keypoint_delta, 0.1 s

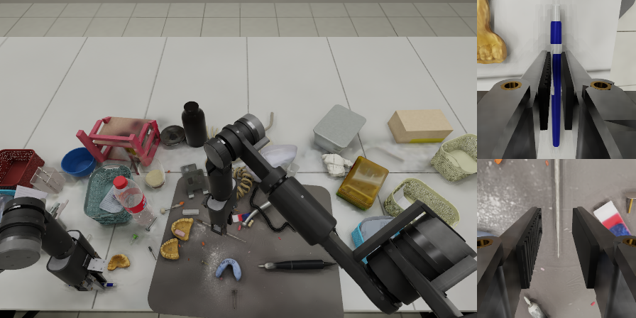R -37 707 265, 0 100 -1, 43 1 90, 23. L -362 751 127, 0 99 -17, -1 -17 -99, 7. Camera 771, 0 82 57, 100 0 0

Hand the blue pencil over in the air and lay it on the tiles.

R500501499499501497502500506 L501502497499498490499502511
